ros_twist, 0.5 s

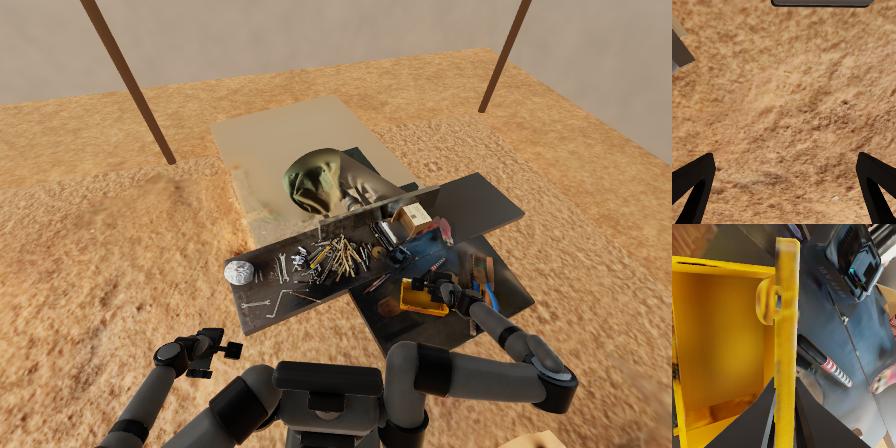R 422 -329 120, 53 20 -82, 85 -10 52, 10. L 125 370 140, 1 0 -100, -100 0 -1, 89. Camera -117 -14 1102, 64 3 -77, 6 -100 1

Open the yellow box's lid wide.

right_twist: {linear: {x: 0.064, y: -0.004, z: 0.019}, angular: {x: 0.07, y: 0.69, z: 0.01}}
right_gripper: {position: 0.008}
left_twist: {linear: {x: 0.000, y: 0.000, z: 0.000}, angular: {x: 0.00, y: 0.00, z: 0.00}}
left_gripper: {position: 0.089}
